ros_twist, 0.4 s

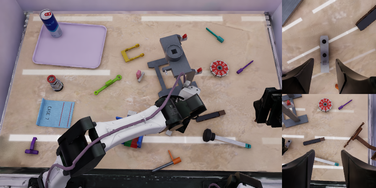R 228 -337 286, 82 5 -57, 6 -100 0, 50. L 241 -112 49, 40 -20 -90, -45 -89 0, 41. Camera 1 -10 907, 37 3 -93, 2 -100 -2

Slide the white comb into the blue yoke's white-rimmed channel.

right_twist: {linear: {x: 0.000, y: 0.000, z: 0.000}, angular: {x: 0.00, y: 0.00, z: 0.00}}
right_gripper: {position: 0.050}
left_twist: {linear: {x: 0.010, y: -0.004, z: -0.030}, angular: {x: 0.00, y: 0.00, z: 0.00}}
left_gripper: {position: 0.041}
